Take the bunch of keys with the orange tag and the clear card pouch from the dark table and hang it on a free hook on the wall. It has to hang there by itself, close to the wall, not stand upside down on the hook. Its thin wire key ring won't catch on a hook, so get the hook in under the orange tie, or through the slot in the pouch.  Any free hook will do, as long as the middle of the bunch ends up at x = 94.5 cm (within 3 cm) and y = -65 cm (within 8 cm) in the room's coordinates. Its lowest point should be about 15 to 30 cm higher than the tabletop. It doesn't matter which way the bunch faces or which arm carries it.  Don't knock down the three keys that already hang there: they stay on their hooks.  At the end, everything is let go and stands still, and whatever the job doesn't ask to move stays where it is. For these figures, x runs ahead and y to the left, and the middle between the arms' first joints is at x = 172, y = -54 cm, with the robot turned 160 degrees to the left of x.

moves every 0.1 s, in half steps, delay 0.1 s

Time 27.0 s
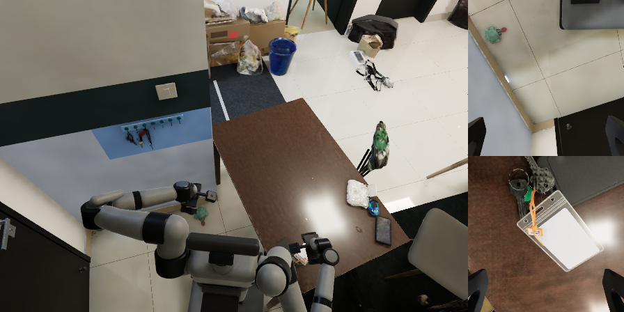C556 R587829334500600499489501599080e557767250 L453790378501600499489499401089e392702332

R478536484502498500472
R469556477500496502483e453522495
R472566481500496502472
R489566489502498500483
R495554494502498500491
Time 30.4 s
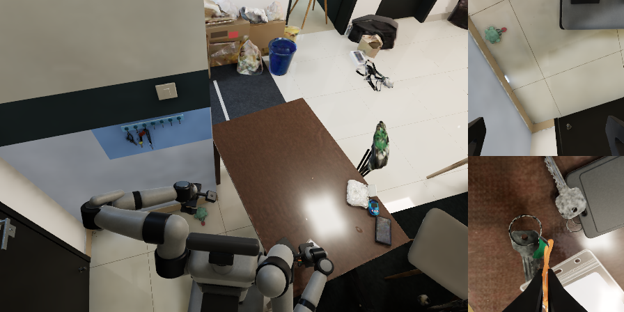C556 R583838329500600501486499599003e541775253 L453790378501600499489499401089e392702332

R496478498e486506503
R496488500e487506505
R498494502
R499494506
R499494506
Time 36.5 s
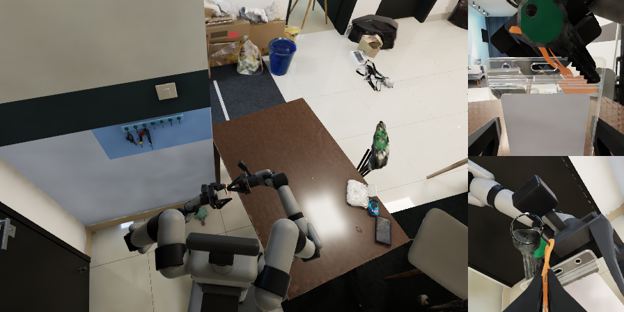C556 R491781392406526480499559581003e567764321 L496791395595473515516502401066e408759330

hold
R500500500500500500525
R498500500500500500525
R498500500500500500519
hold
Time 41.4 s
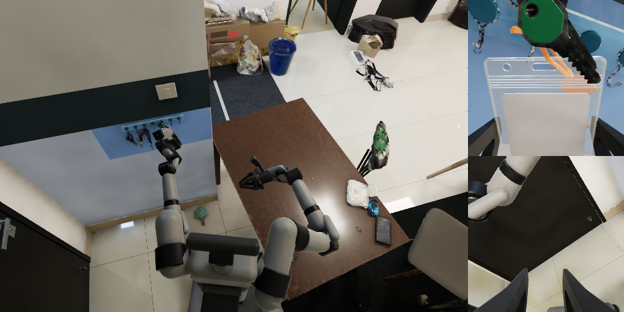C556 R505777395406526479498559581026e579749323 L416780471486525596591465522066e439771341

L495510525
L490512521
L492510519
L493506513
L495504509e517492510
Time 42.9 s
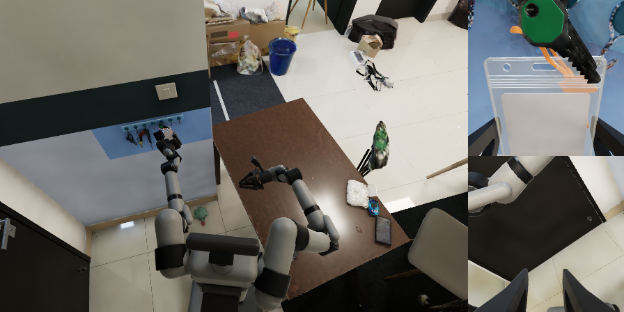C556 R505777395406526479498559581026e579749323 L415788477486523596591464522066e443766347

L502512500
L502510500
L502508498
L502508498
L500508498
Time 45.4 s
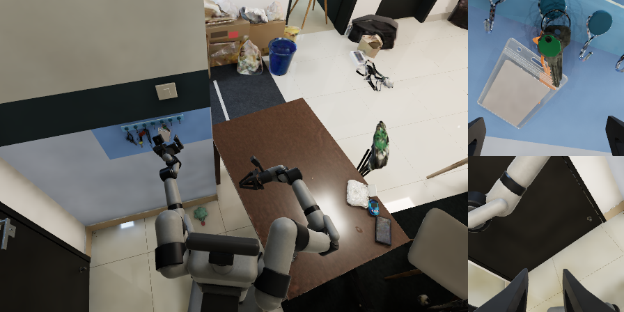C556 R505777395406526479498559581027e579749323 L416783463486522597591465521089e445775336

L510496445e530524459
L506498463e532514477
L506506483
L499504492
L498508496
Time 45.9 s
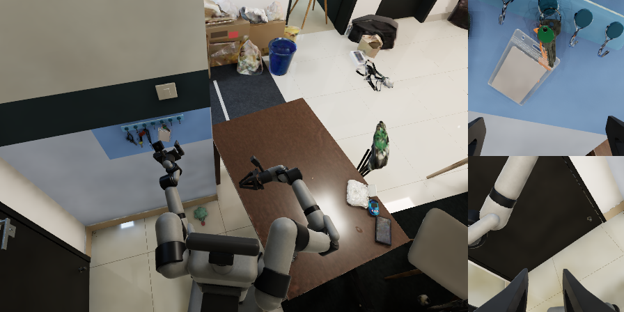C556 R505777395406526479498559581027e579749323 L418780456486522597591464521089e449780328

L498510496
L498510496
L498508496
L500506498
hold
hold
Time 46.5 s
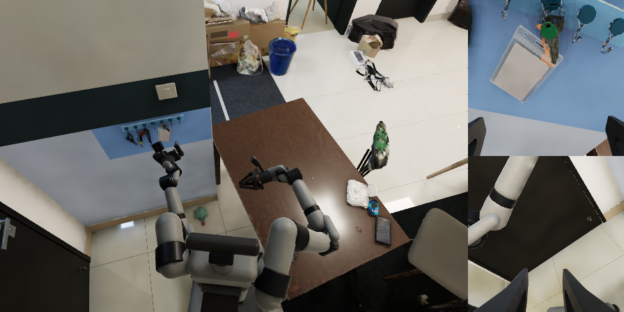C556 R505777395406526479498559581027e579749323 L418781455486523596591464522089e449780328

hold
hold
hold
hold
hold
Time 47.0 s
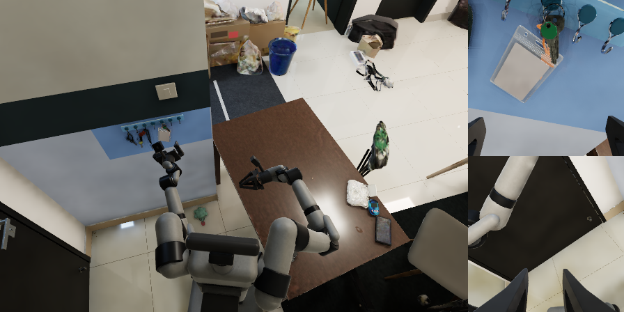C556 R505777395406526479498559581027e579749323 L418781455486523596591464522089e449780328

hold
hold
hold
hold
hold
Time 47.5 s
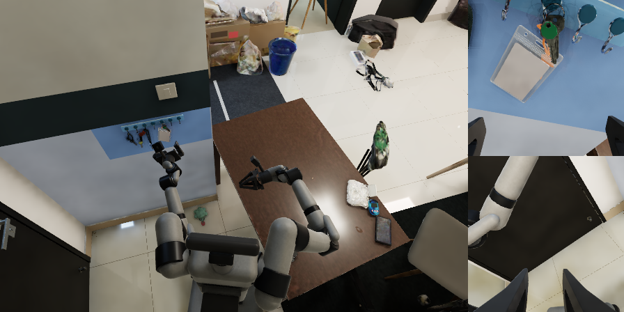C556 R505777395406526479498559581027e579749323 L418781455486523596591464522089e449780328

done
